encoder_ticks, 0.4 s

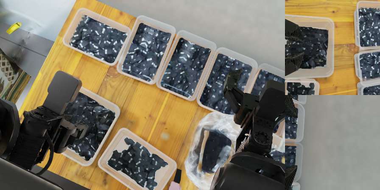R joints 9 -11 3 -100 -7 29 3, 501 -240 129, 83 10 -55, 14 -99 3, 95. L joints 32 1 -12 -136 43 78 53, 188 102 113, 28 0 -96, 0 -100 0, 22. Camera 178 -88 960, 17 9 -98, 47 -88 0
2147,1927,2086,911,1968,2378,2080,95,2415,2055,1909,501,2540,2941,2649,22

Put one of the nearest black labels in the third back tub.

2147,1927,2086,911,1968,2378,2080,95,2443,2093,1870,514,2592,2879,2703,22
